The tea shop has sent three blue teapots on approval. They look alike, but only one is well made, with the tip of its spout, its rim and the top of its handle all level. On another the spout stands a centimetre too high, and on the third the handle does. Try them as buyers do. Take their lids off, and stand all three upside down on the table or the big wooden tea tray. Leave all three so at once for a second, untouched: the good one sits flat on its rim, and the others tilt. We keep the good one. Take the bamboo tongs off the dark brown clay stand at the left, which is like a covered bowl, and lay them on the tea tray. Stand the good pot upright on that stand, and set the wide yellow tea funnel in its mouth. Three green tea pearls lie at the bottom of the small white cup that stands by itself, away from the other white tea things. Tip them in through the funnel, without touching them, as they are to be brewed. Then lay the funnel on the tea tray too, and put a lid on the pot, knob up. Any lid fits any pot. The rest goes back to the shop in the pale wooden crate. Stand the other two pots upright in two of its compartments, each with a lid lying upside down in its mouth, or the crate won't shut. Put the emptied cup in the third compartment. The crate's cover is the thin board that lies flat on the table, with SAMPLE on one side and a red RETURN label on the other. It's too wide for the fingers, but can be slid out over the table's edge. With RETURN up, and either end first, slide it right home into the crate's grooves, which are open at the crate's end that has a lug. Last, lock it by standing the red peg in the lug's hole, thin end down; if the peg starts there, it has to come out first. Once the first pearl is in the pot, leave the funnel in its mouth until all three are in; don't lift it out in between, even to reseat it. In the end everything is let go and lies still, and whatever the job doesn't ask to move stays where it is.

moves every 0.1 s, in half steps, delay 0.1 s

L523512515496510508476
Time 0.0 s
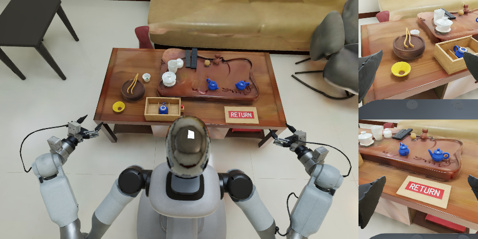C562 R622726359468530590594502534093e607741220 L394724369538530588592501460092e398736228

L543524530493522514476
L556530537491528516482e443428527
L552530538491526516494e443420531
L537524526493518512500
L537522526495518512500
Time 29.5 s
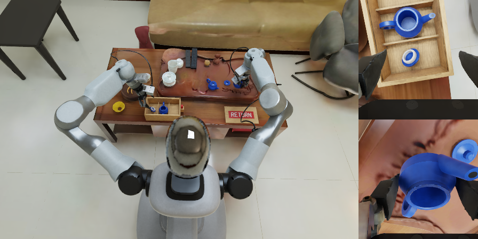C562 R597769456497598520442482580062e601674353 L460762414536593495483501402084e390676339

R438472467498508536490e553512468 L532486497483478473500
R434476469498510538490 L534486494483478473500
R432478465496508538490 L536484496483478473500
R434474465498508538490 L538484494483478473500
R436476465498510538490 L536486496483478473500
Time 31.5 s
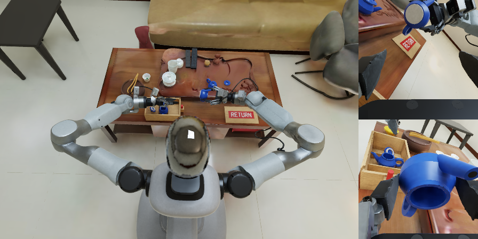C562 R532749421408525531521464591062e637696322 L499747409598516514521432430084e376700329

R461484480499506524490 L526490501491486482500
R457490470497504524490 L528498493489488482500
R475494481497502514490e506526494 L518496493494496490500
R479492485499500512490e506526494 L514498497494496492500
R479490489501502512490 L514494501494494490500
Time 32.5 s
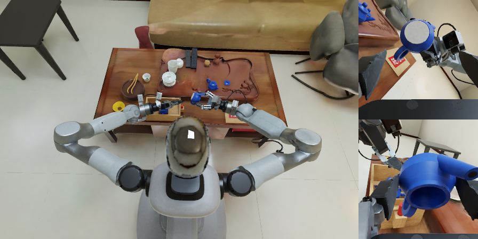C562 R521746415407503536534473590062e638704321 L506745408596500527517421441084e376705331

R492494492500500506490 L508498500498498496500
R492496494500502506490 L508498502498496496500
R490494494 L508500500498498496500
R492496492 L506498500
R494496494e502510496
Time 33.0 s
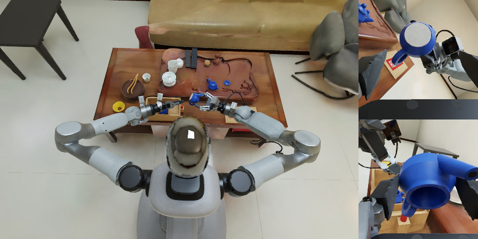C562 R519745414407499538537475590062e639707321 L508745408596498529515419443084e377705331

R498496498e502510496
hold
hold
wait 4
L524504507502496500500
L545506514502494500500
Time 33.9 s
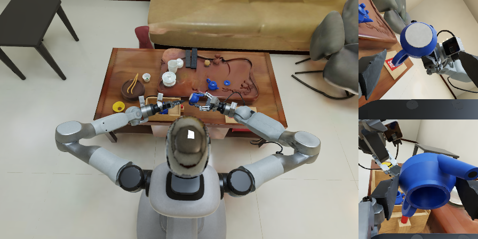C562 R518745414407499537536475590062e639708320 L509745409595497530516420443084e377706332

L538504504
L530500505
L531502511
L530500509
L522500509
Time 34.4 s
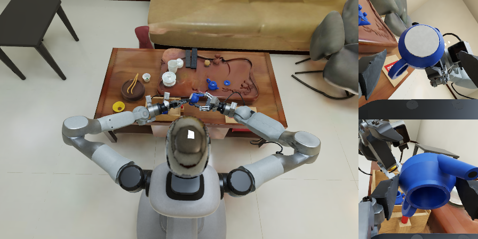C562 R518745414407499537536475590062e639708320 L518746412595497531516420442084e382706340

L512500505
L510502504
L510502506
L512500503
L510500506
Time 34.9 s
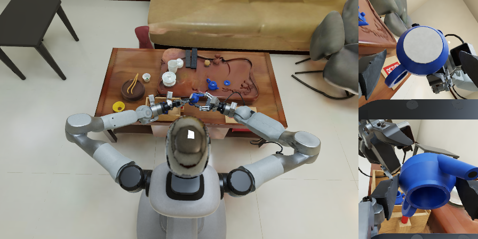C562 R518745414407499537536475590062e639708320 L522745413595497531516420442084e384706343

L510502506
L508502504
L508502504
L506500504
L502500502500500500465
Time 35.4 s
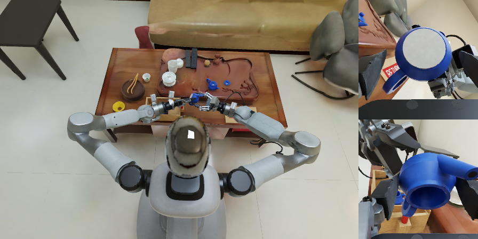C562 R518745414407499537536475590062e639708320 L524745414595497531516420442084e386707345

L500502500502500502465
L500502500500500502473
L500502500500500500488
L500502500500500500488
L498502500500500500488
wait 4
R498500500500500502524
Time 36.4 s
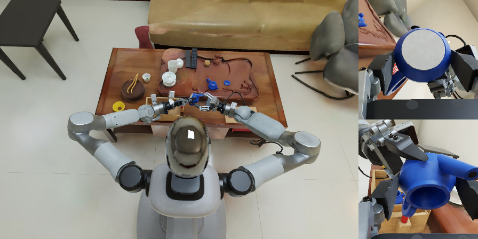C562 R518745414407499537536475590062e639708320 L524745414595497531516420442062e386707345

R498500500500500502524
R500502500498500500519
R500502502498500500507
hold
hold
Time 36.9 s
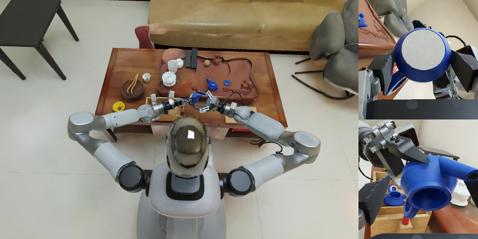C562 R518744413407498537536475590085e639708320 L524745414595497531516420442062e386707345

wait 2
R528504491
R555504481
R573502479
R571500477
R569500477
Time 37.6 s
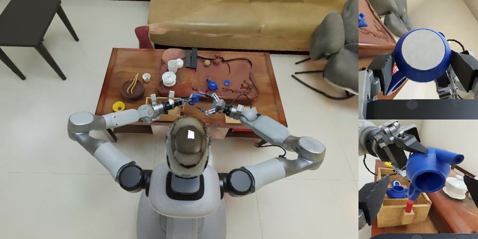C562 R528745409407498536536476590085e642708312 L524746414595497531516420442062e386706345

R570504501494506490460e514506447 L512514501506506510490
R569510525485508483460e510502457 L524526505515514517490
R555502527489508486463 L519520511515512515490
R546504538489508484482 L515520515515512515490
R544508552485508479493 L521526511515514519490
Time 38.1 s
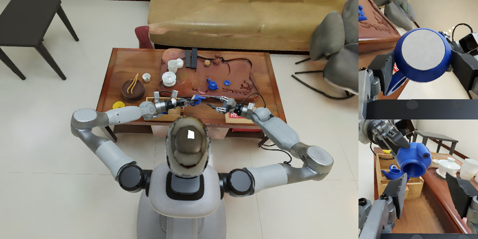C562 R543748411409511540537480591044e644708303 L528750414597505523519427434062e390705349

R538500550487508483500 L519520513513512515490
R534502552487508483500 L519520513515512515490
R537510560483508479500 L521528513517514519490
R531502555489508482500 L519520511515512515490
R529504557489508482500 L517520513515512515490
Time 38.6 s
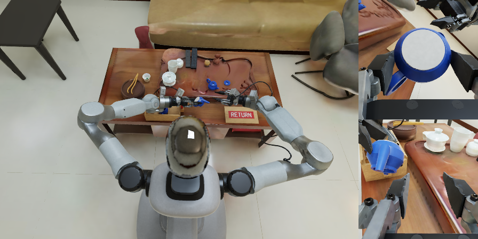C562 R552750423415532542541487591040e643705308 L534757415598518511520440423062e398701356

R531514563483508479500 L521528511517514519490
R527506557487508483500 L519520511515512515490
R527508559487508483500 L517520511513512515490
R529516563483508479500 L519528513515514517490
R523510559487508481500 L519520513515512515490
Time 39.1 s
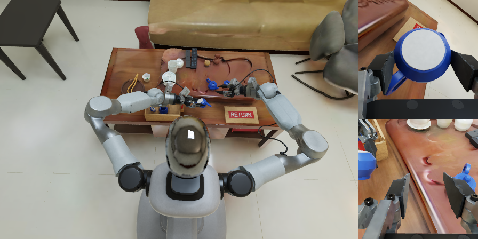C562 R559754437425551541545493589040e639701319 L539764416595532502518453414062e406697362

R523512559487508481500 L517522513515512515490
R523522563483508479500 L519528511517514517490
R517516559487508483500 L516524509515512515490
R513524557485510481500 L515524511515512515490
R511536560481510477500 L517528511515514519490
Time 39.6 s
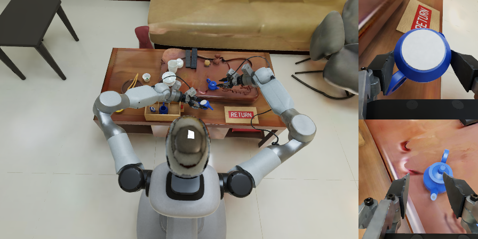C562 R563760452439570537551498586040e628695336 L543772418588547496512469406062e418694368

R502528552487506483500 L516522509513512515490
R509512530496504492500 L517526511517514517490
R514510509 L515538513519518523490
R508506502 L514520507513512513490e533500510
R504504500 L509516512513508511490e520504507
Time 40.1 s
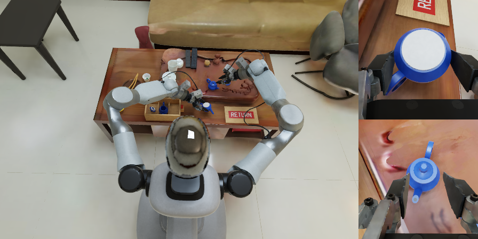C562 R563763459445576534553500585040e621693345 L548779418579561491503482402062e428691371

R504504500 L506526510513510513490
R504504500 L514522505513512513490
R502504498 L506514506508508510490
R502504498e496486500 L502510508
Re496484500 L500510506e496518502
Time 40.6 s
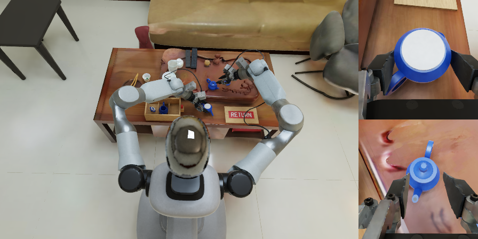C562 R563763459445577534553500585040e621693345 L549785419571570491496491400062e434691373

L500512504e492522502
L504506504
L504504504502500500490
L502506504
L504508502
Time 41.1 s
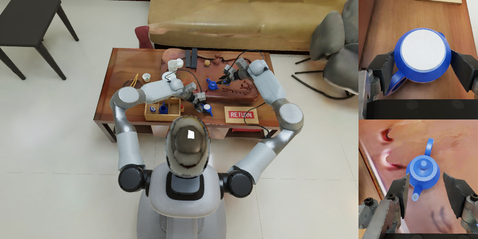C562 R563763458446577534553500585040e620691345 L549788420571570491496491400062e434694373

L502508502
L502502504502502500514e496514502
L502498504502502500512e494512500
L502496504500498500510
hold
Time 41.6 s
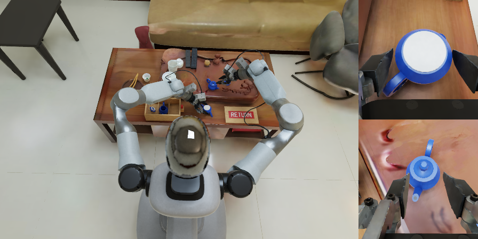C562 R563763458446577534553499585040e620691345 L549789420570571491495492400071e434696373

hold
L504496500
L502496502
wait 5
R486520507 L488482503
R474536511 L478470503
R478534505 L484476503
R488526507 L486482497
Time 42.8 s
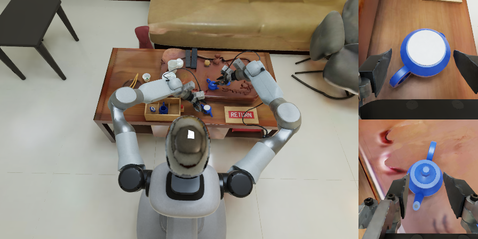C562 R560767460446577534552499585040e618692347 L546785421570571492496492400073e431694372

R491520512 L484480495
R486524509 L482478501e478498493
R494514506 L490488498e486504497
R500506504500502500494 L494492496
R504502502500502500494 L492494494
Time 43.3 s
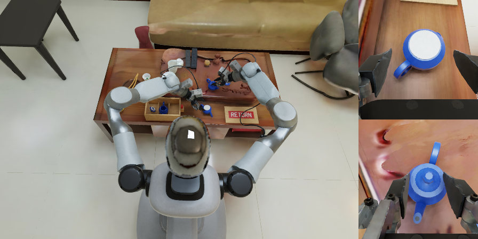C562 R557771461446577534553499585039e617694349 L543781421570571492496492400073e427692371

R502504500500500500488 L490490498
R502504498498500500488 L492492498
R502504498498500500488e496492502 L494494498
R504504500500502500488 L494494498
R506500502500500498488 L494494498
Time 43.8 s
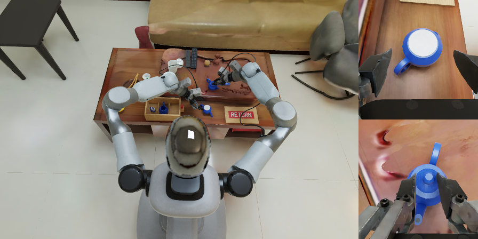C562 R557771462446577535553499585021e616694350 L541778421570571492496492400073e426691370

R504500498500500500489 L494494498
R504502500500500500491 L496498496
R504502500500500500493
R504502500500500500495 L500504496
R504502500500502500495
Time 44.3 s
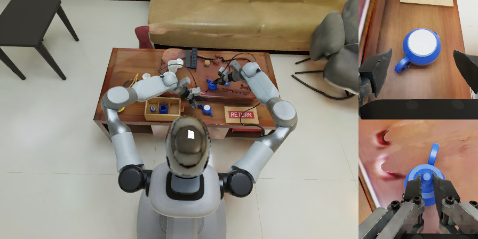C562 R557771461446577534552499585013e616693349 L540777421570571492496492400073e425690370

R504502500498502500504
R504502498
R504502500
R504502500
R504502500
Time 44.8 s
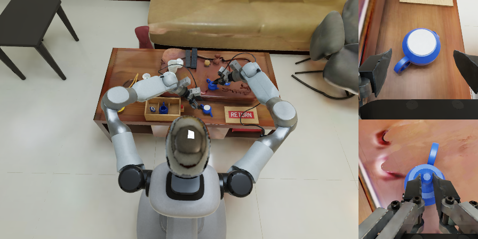C562 R557771461446577534553500585013e616693349 L540777421570571492496492400073e424690369

R504502500
R504502500
R504502500
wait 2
R502494500 L480492499
R500486500 L462482498
R496470500 L444472499
R494456502502498500500 L438468495
R492464500 L458478496
R466474500502494498500 L464480496
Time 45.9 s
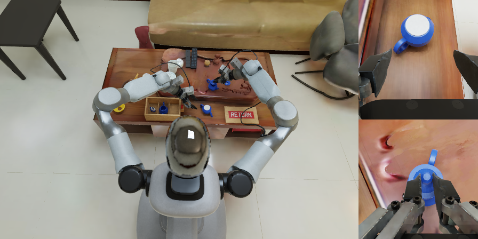C562 R557766461446577534553500585013e616691349 L529773420570571492497492400073e417687365

R440478495500490498500 L458476492
R424476494502488500500 L448472498
R428486493502490502500 L472484499
R428498493500490500500 L494494498
R422506492500488500500e465490524
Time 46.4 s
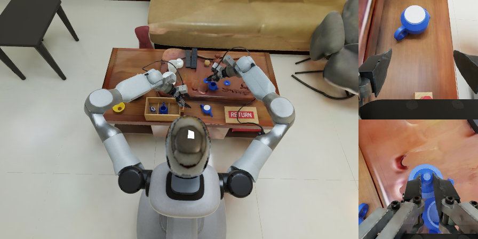C562 R543762460444577530547499588013e611689352 L520769419570571492497492400073e410684361

R450506494500492500500
R458510496500494498500
R444512497502492500500
R424518492500490500500
R452514492500494500500
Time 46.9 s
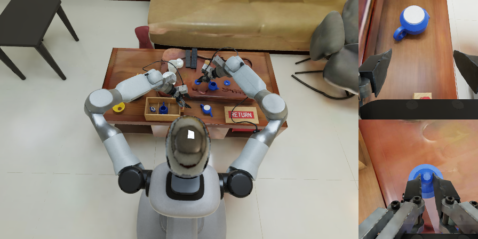C562 R528765459442577526540499592013e604688357 L520769419570571492496492400073e410684361

R454516494500492502500
R446526497500492502500
R434534493500490500500
R458518496500494500500
R474518499500496500500
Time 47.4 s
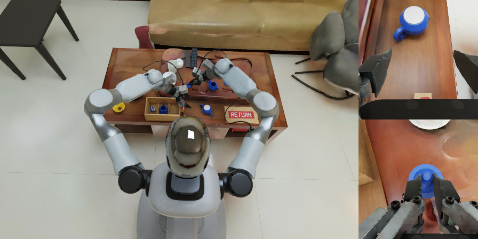C562 R515771457440577521533500594013e598691362 L520769419570571492496492400073e410684361

R476522503502496500500
R472528497502494500500
R478522499
R486514501500496500500
R492512500
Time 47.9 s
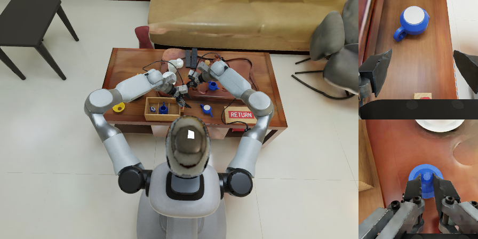C562 R509776457439577520530499595013e594694364 L520769419570571492496492400073e410684361

R496514502
R500516502
R498514500
R500510502
R498510500
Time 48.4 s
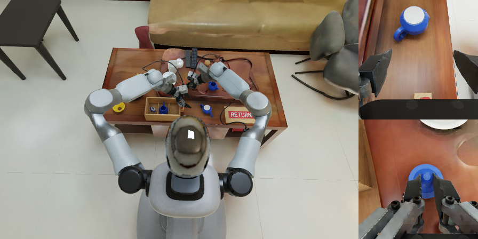C562 R508779457439577519529500596013e593696365 L520769419570571492496492400073e410684361

R498512500
R498510500
R500506500500500500514
R500502502502500500514
R500500502502500500511
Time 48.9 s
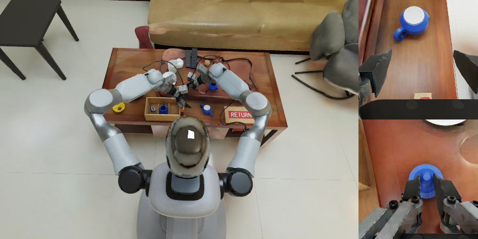C562 R508781457439577519529500596019e593697365 L520769419570571492496492400073e410684361

hold
hold
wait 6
R514476495
R530450491
R560432493498506496540
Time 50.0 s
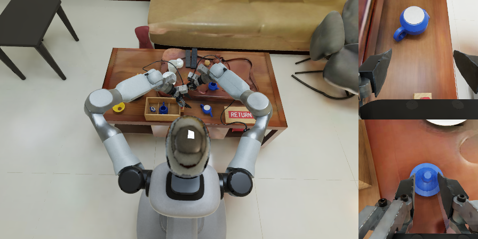C562 R510778456439577519529499596026e595695364 L520769419570571492496492400073e410684361

R578432490498510494540
R580450494498510494540
R572468495498510494531
R568480495496510494519
R544484496498506496510
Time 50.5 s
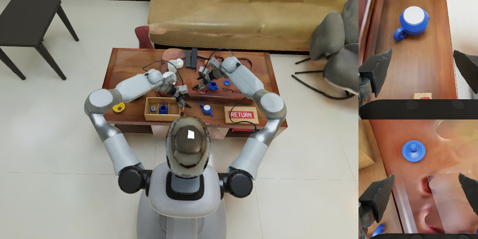C562 R528766455444580522537500593079e604687357 L520769419570571492496492400073e410684361

R548488500498506496500
R560490497498508494500
R576486502498512494500
R548488500498506496500e507476486
R548494500498506496500e502478490
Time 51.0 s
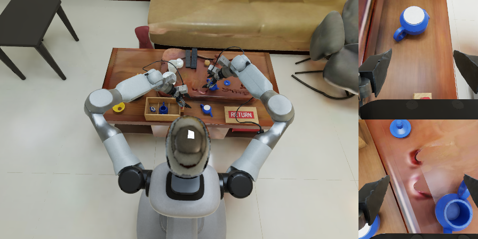C562 R542763454449583524543500590085e609684352 L520769419570571492496492400073e410684361

R562496503498508494500
R570496505498510494500
R552496506498508496500
R538504506498506496500
R534512508500506496500
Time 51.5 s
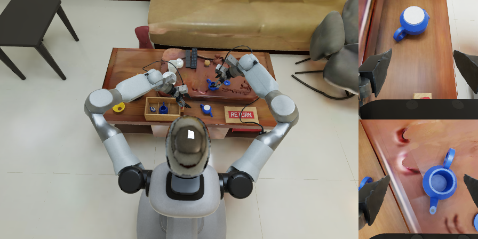C562 R555763455454585526548500588085e611681350 L520769419570571492496492400073e410684361

R530514509500506498500
R526514505498506498500e494492502
R522512505e490488502
R516504505
R512502505500502498500
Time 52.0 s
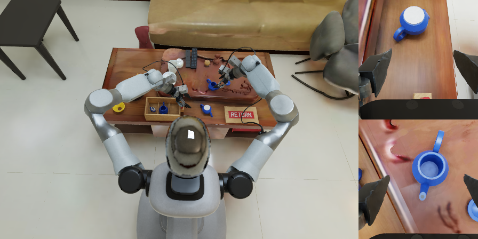C562 R562766456457586527551499586085e610680350 L520769419570571492496492400073e410684361

R508502504
R508502504
R510504504500502498500
R510506504
R508506502
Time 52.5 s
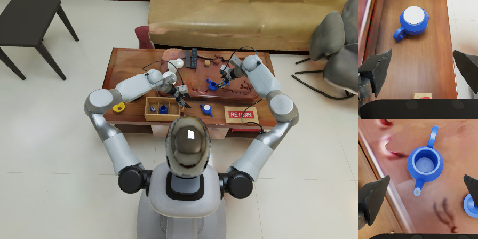C562 R564767457458586527552499585085e610680350 L520769419570571492496492400073e410684361

R504504500e490490502
Re490490502
hold
R498496502
hold
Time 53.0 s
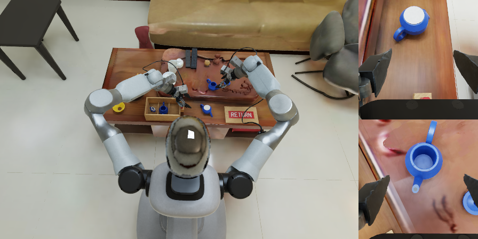C562 R565767457458587527553499585085e609679350 L520769419570571492496492400073e410684361

R498498502
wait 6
R488520505498502500500
R478540509498504500500
R482538505
R486532503
R486528509
R484532507
